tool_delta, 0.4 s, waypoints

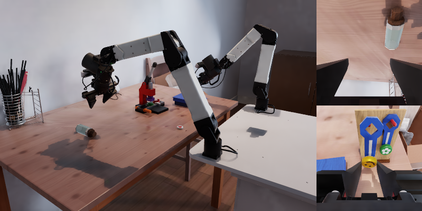R 217 415 1553, -56 63 54, 69 -1 73, 29. L -249 367 1073, -29 88 36, -64 10 -76, 65. Camera 502, 0 33 94, 100 -1 0

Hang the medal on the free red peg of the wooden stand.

R500500500500500500471 L496555564488516499501
